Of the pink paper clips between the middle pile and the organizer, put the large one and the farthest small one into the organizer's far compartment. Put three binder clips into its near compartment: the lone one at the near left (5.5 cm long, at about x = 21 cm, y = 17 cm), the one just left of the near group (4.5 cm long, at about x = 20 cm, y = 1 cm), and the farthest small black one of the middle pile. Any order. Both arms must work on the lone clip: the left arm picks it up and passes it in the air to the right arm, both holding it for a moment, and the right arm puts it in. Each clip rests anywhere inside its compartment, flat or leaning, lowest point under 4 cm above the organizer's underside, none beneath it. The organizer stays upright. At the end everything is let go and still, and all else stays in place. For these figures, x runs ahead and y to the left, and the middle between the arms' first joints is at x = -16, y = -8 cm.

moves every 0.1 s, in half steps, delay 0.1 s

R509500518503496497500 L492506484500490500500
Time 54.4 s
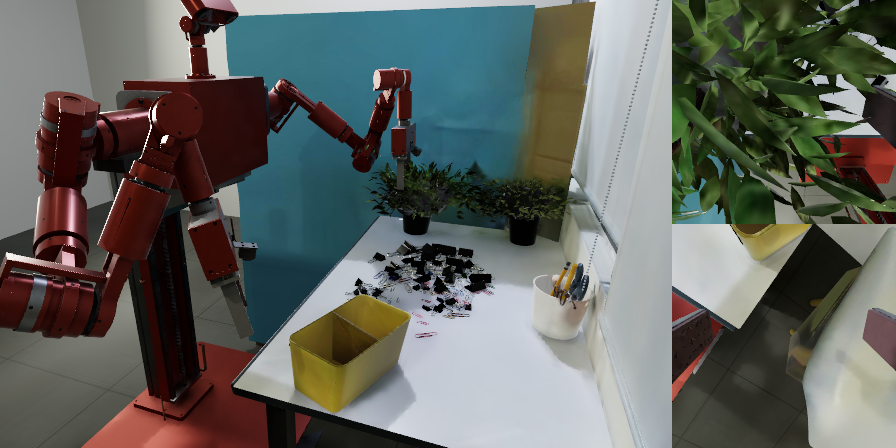C520 R465592401526597496527489404094e424571373 L552588585504600496468498405094e529565620

R512508538505490496500 L483514470501478502500
R525510568509484495492 L468528448504462505491e496512472
R535512591512478491492 L458540430504450505491e492516460
R518510555507486495490e512510515 L474526458501472504489e496510482
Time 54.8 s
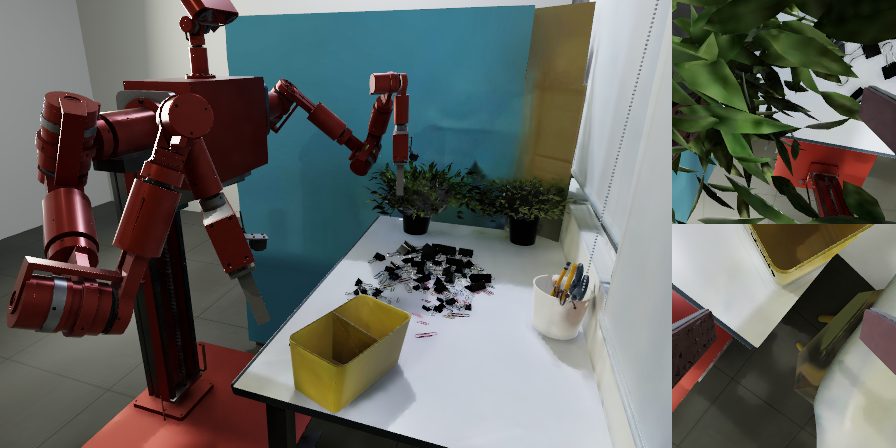C520 R470592411531595504535492407089e427572376 L548592576503600498491498400088e528567615

R520510561507484495492 L472536453501468504491
R536510593511478490500 L460552431503446503500
R542512608514474486491 L454566421503442503490e473538450
R542514610515472488492 L455574423501442502490e471538462
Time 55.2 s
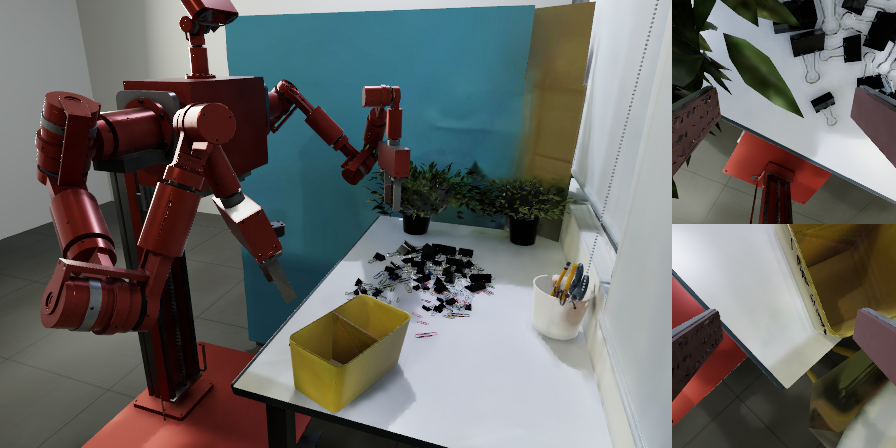C520 R478592429537591517548497412080e432576382 L540601563501600499524499403077e524573606

R542514610515474488490e521544563 L460572436501448502489
R542514610515474488491e516546569 L464570441501454502492
R541512613517474488489 L474554456503468501494
R540512609515474488492 L482538475503480501495
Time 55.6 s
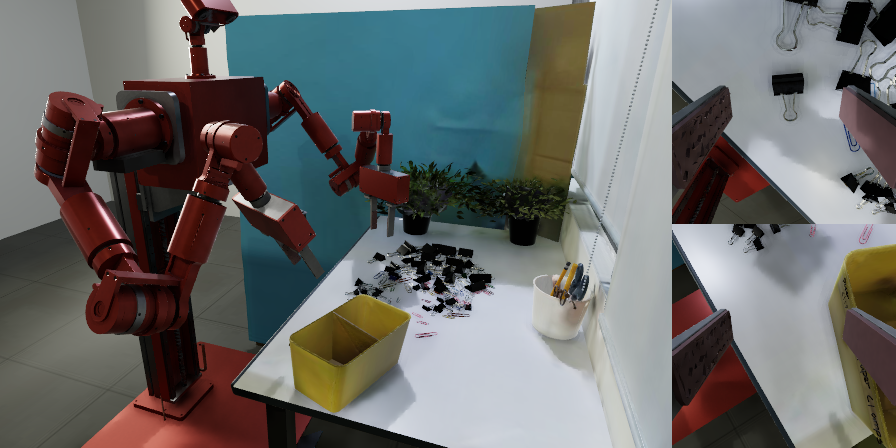C520 R488593452541584535564500423067e437583394 L532615549500600499558499419064e518581598

R540514611515474488489 L492520490500488500500
R543514612514474486491 L496508499
R538514605513474489490 Le507494508
R534512598513476489493e504524558 Le509492507
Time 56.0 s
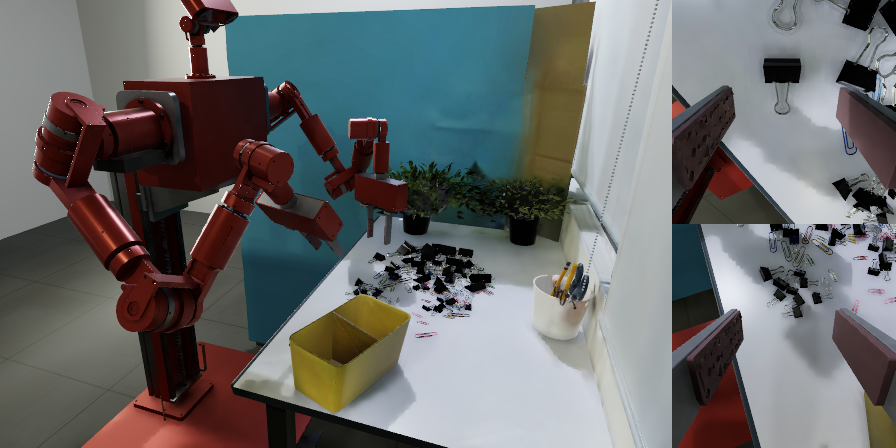C520 R499594479541574554580501439052e439589405 L531619547500600499564500423061e515584596

R524510572510484492494e500520547
R514512550505488496500
R504508524502494499500
R496508506
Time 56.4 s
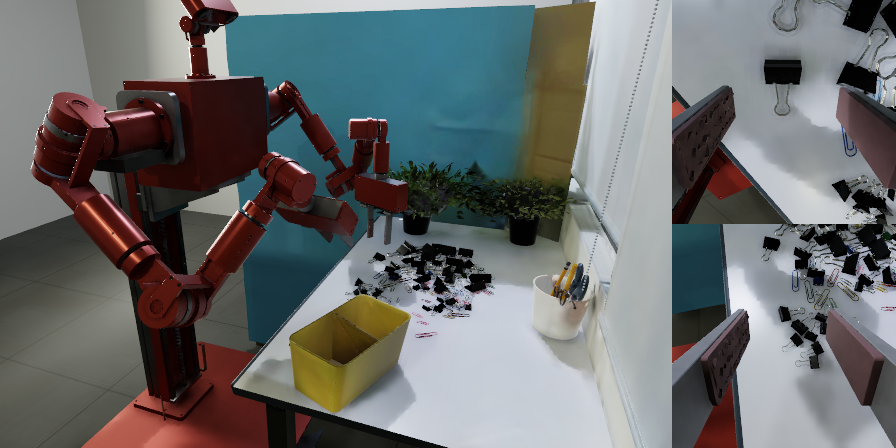C520 R504595490538569562585500447047e440591412 L531619547500600499564499423061e516583597

R494508500
R494508500
R496508499
R498506501
R498504501
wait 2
L503518501
L504536505500502500500
L505546507500504500491
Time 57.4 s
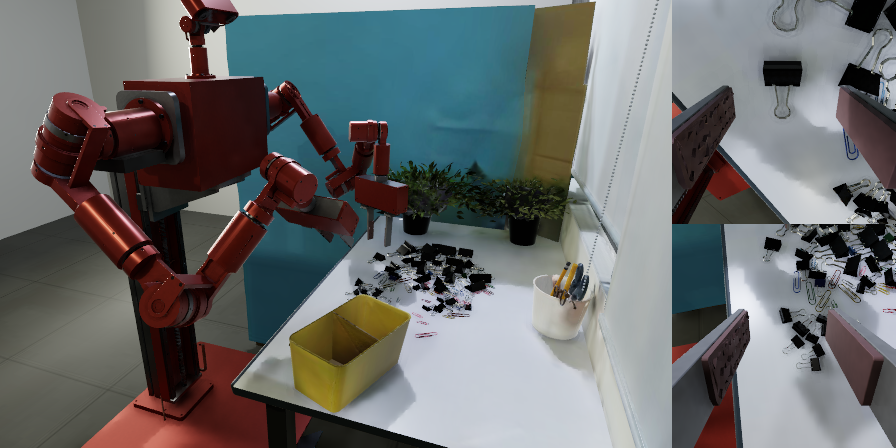C520 R504596490538569562585500447047e440591413 L531622547500600499564499423061e515584599

L505548507500504500491
L502540506
L501530502
L500526500
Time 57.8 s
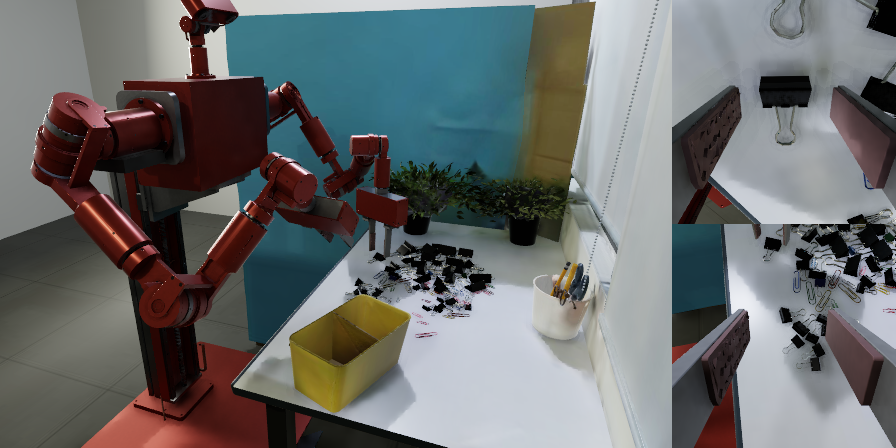C520 R504596490538569562585500447047e440591413 L532631548500600499562499422053e513587603

L501526502
L501514502500500500460
L500504500500500500460
L501500497500500500463
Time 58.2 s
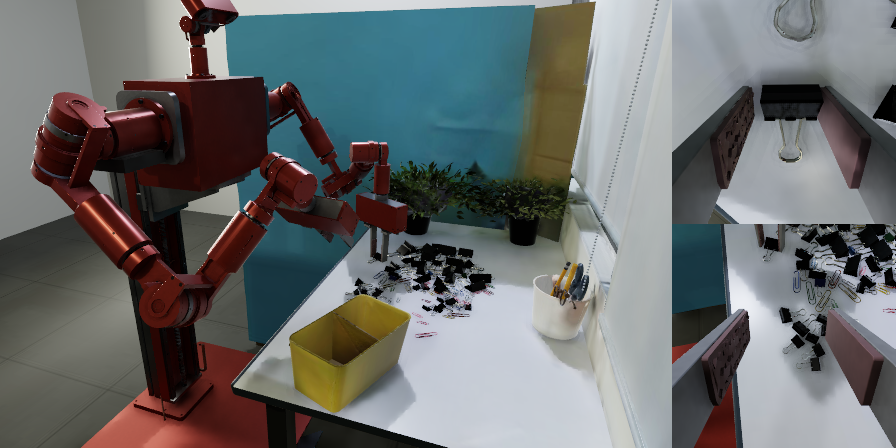C520 R504596490538569562585500447047e440591413 L532634549499600500562500422034e512589604

L501500497500500500470
L501500497500500500470
L501500497500500500470
hold
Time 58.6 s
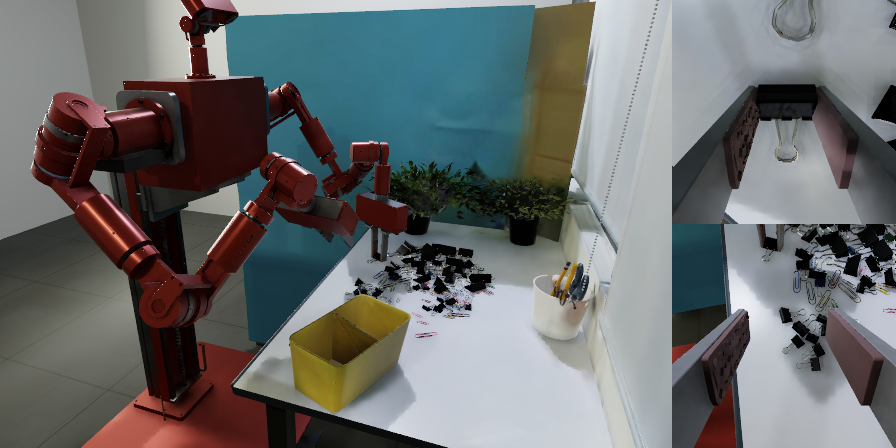C520 R504596490538569562585500447047e440591413 L532634548499600500562501422031e513588604

L496482489498498501490
L492462477495494504490
L481434458492490507490
L472414442489486510490
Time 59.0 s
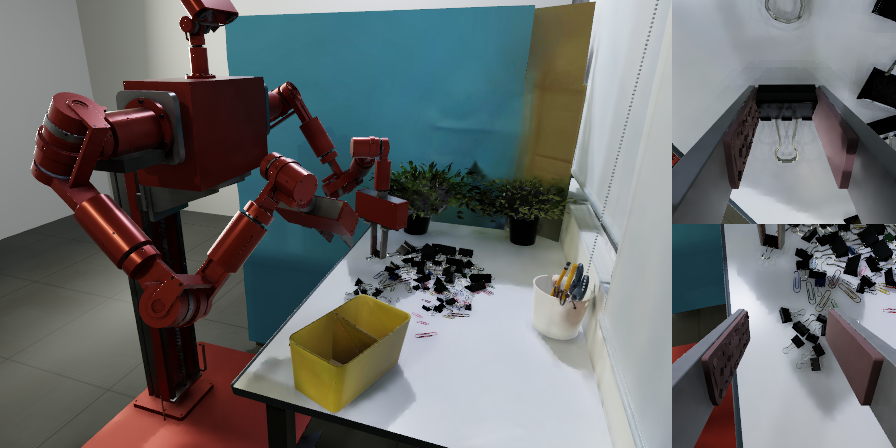C520 R504596490538569562585500447047e440591413 L529626544496600497566500425031e513586597

L465412421487484511490
L459420411488484513490
L454438402486482514490
L451450394485480512490
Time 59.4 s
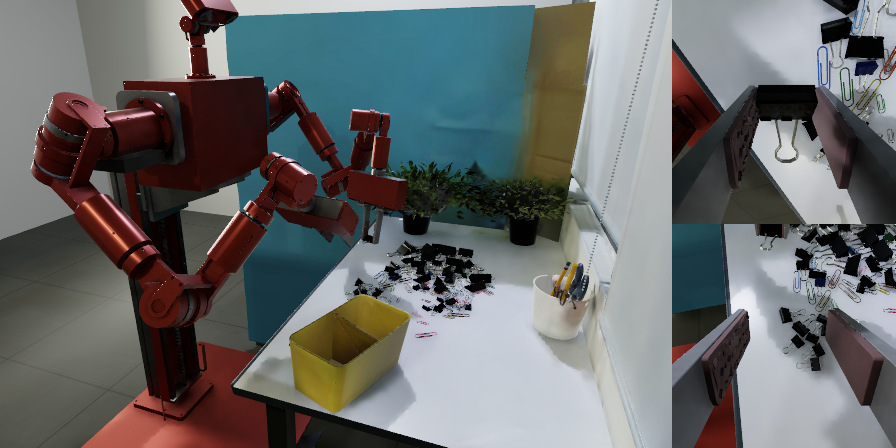C520 R504596490538569562585500447047e440591413 L522611528489599488574500433031e513580584

L453466396486480509490e494472455
L454480397486482509490e497476467
L466488423489488506490
L475492448493492505490
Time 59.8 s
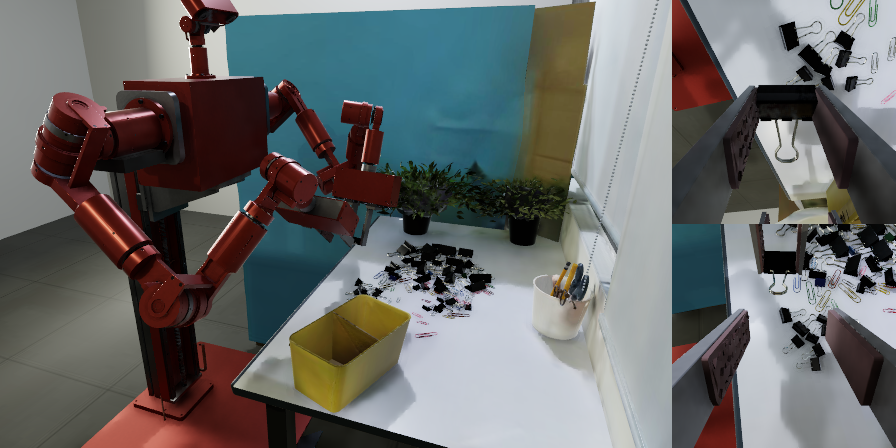C520 R504596490538569562585500447047e440591413 L513605506484596476583500445031e510575573

L489496476497496503490
L496498495e508496505
Le509496507
hold
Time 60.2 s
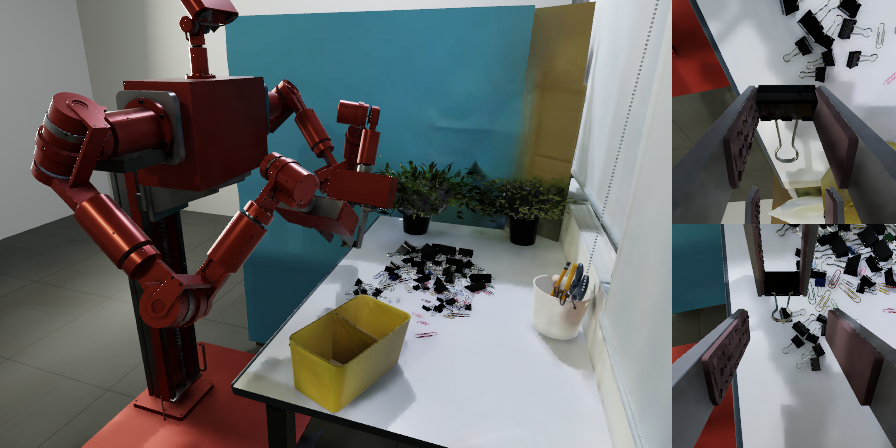C520 R504596490538569562585500447047e440591413 L510604502483595474585501447031e509574571

hold
hold
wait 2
R505514513500500500492
R510530526500500500492
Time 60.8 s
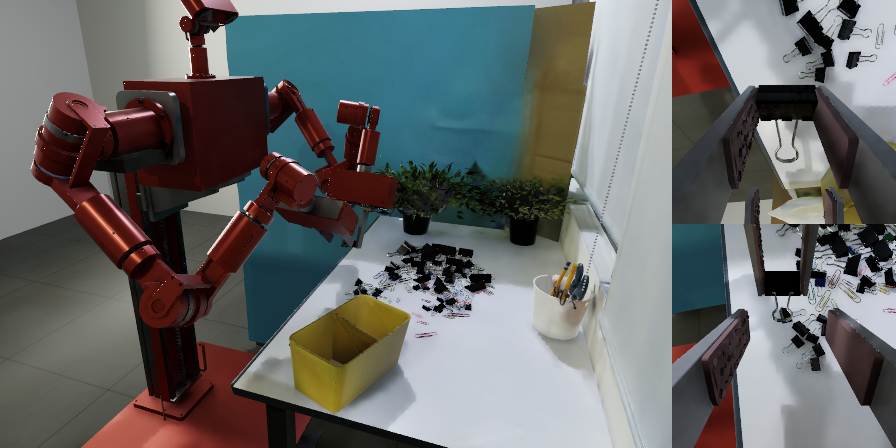C520 R504597491538569561585500447043e439592413 L510604502483595474585501447031e510574571

R511534530500500500490
R511534530500500500492
R506520517500500500464
R499504504500500500466
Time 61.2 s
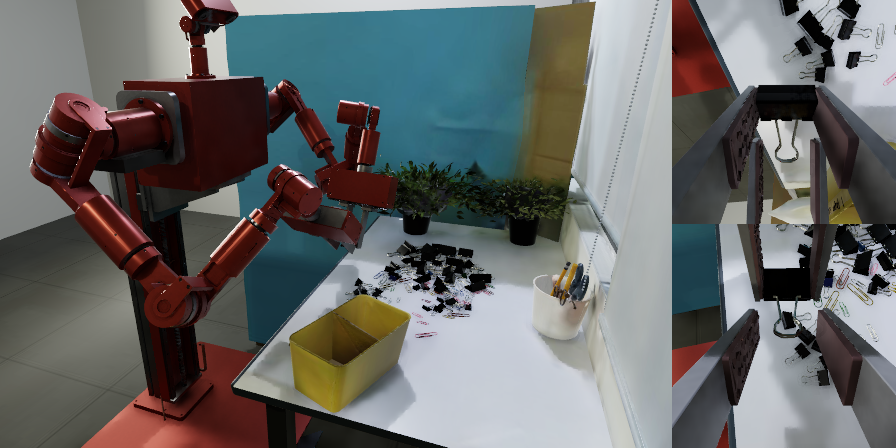C520 R506604496538569561585501447018e438594416 L510604502483595474585501447031e510574571

R500500500500500500482
R500500500500500500491
R500500500500500500491
R500498500500498500491
hold
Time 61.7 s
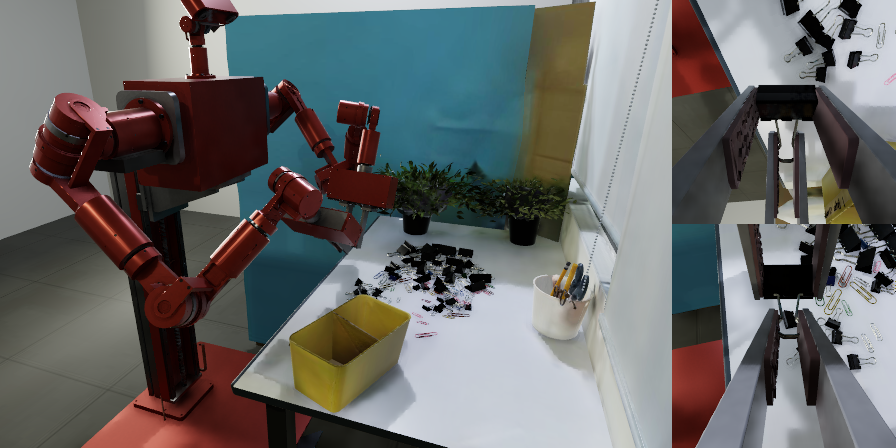C520 R506604496538569561585501447010e438594417 L510604502482595474585501447031e510574571

hold
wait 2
L502500499500500500524
L500500500500500500524
L500500500500500500517
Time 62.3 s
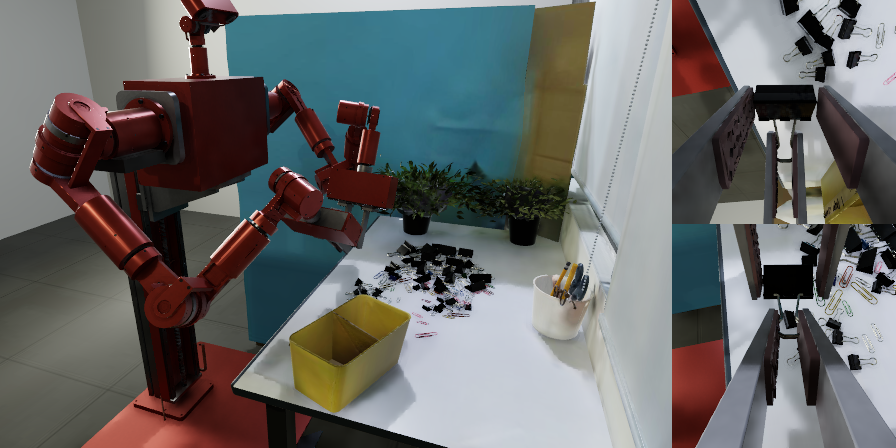C520 R506604496538569562585501447010e438594416 L510604502483595474585501447045e510574571

hold
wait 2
R498500477498502501491 L511486517503500497500
R496498453495502504491 L521470533507500495500
R491494416492504507491 L543456559512500491500
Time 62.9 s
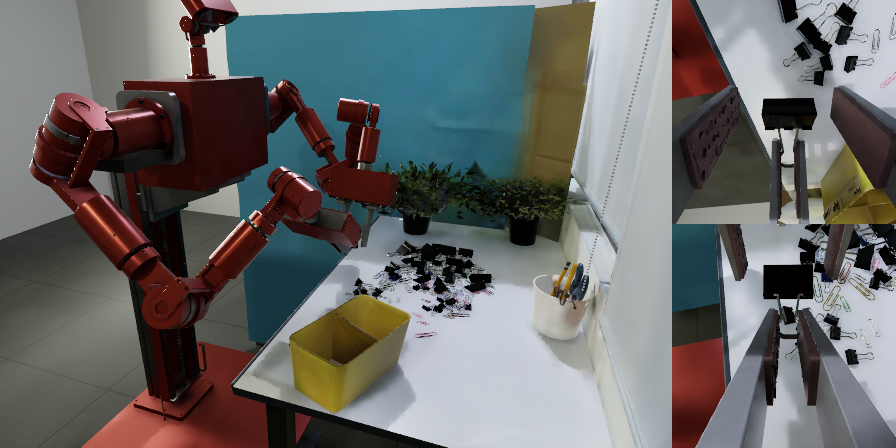C520 R505604492537571560585501447010e437593413 L512601505484596476584500446054e512571572

R487490390488504507491 L560448583517500489500e550452526
R488490374486506507491 L572450597519498489500e555450540
R488492374486506509491 L575456600519500487500
R488492373486504509491 L574460597517500488500
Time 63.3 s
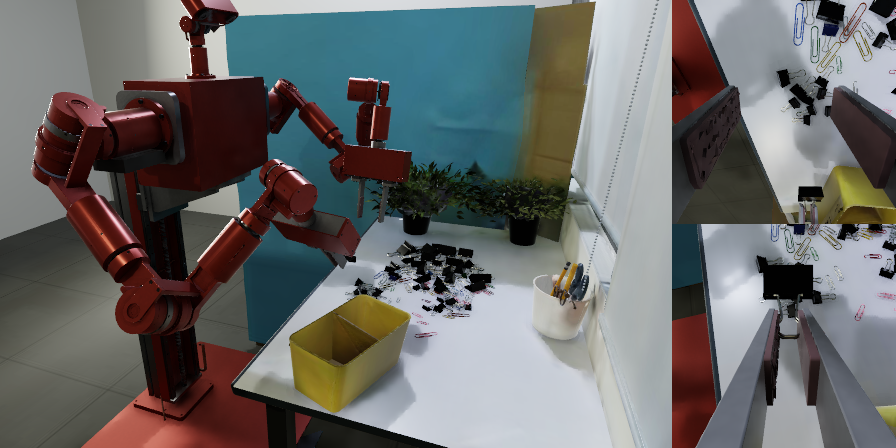C520 R503602470535577553583501444010e437589402 L524592522492599488585501447054e520564577

R488490368486506509491 L573460595517500489500
R487490371486506509491 L553472570514500491500
R486488369487506511491 L537480548508498493500
R486490375486506509491e490472461 L517490524e518480525
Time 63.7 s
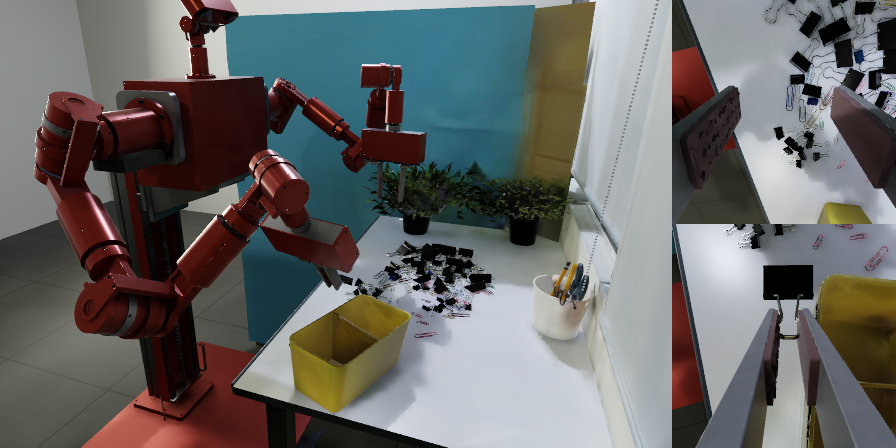C520 R500600442531585543581501441010e434582389 L537585539499600499585500447054e527557584

R486490375486504509491e490474467 L505496507e513484519
R490508403488504509491
R494522426490506508491
R494552455490504508491
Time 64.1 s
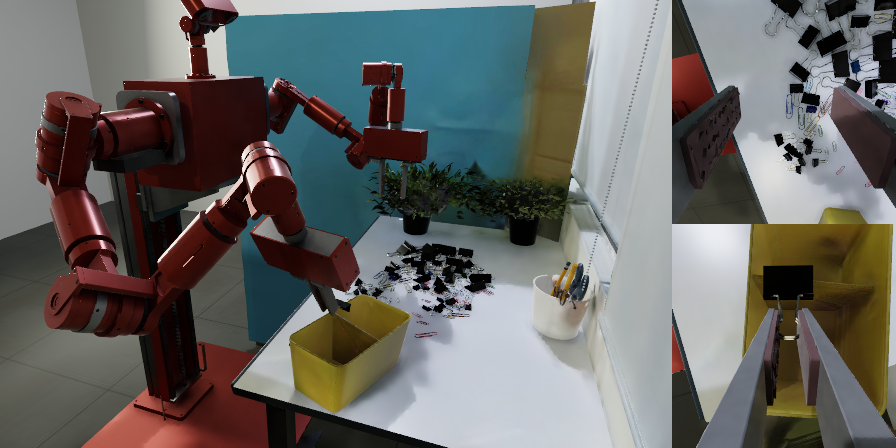C520 R498600419527590534579500439010e431577382 L538584541500600500585500447054e529555587

R497574475490504508491
R498588490490504508491e482536521
R499592496490504508491e484538527
R499574503494502506491
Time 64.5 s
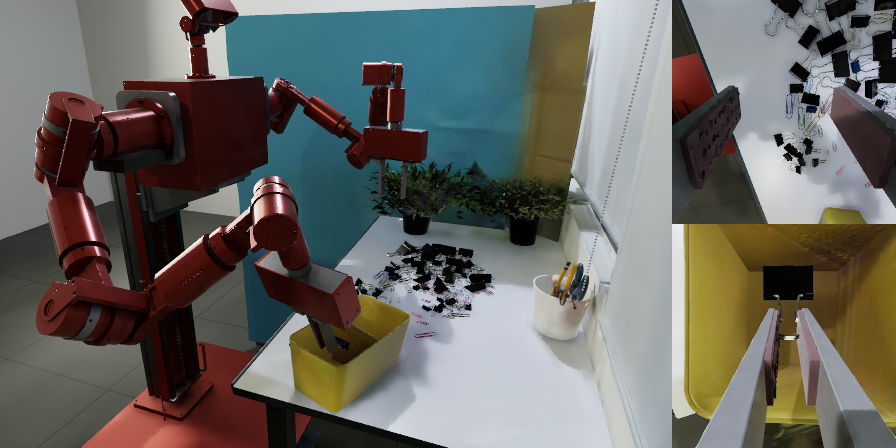C520 R497615413522594526577499437010e427581383 L538584541500600500585500447054e529555587

R499556503496502506491
R498528501497502503519
R500506500498500501519
R500500500500500500510
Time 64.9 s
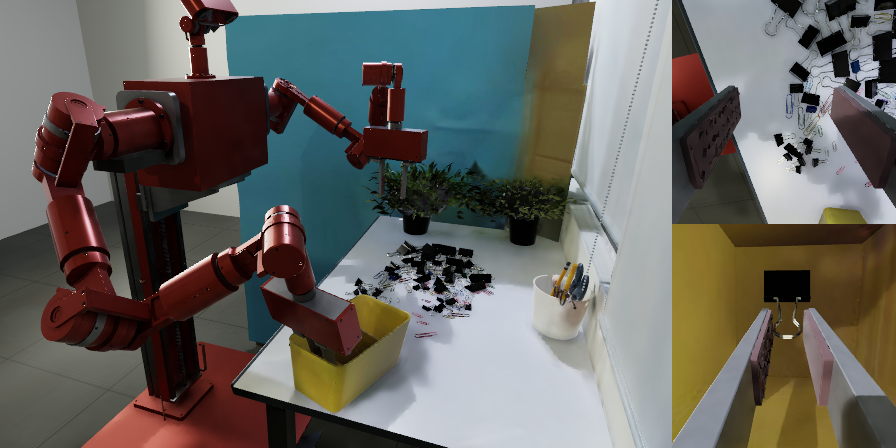C520 R497625414519595523576500436028e425585385 L538584541500600500585500447054e529555587

hold
hold
hold
R500476500503506497500
R500454500504510494500
